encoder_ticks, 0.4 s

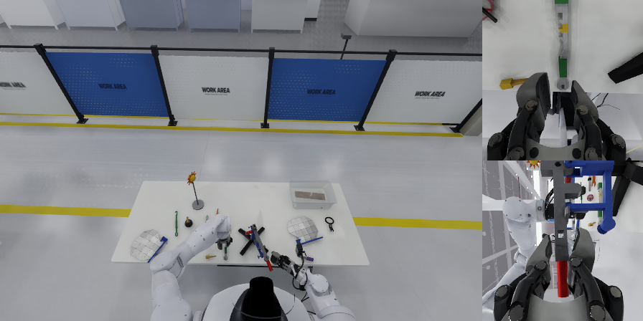R joints -100 -65 83 -101 19 -11 42, 370 -116 152, 61 79 -4, -1 -4 -100, 31. L joints 26 -64 -21 -72 22 44 -78, 454 149 60, 1 -2 -100, 8 -100 2, 27. Camera -101 44 1323, 70 2 -71, 3 -100 0
910,1306,2996,904,2260,1922,2522,31,2349,1317,1810,1230,2302,2552,1163,27

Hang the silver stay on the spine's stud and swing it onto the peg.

910,1306,2996,904,2260,1922,2522,31,2323,1308,1852,1246,2263,2566,1183,27
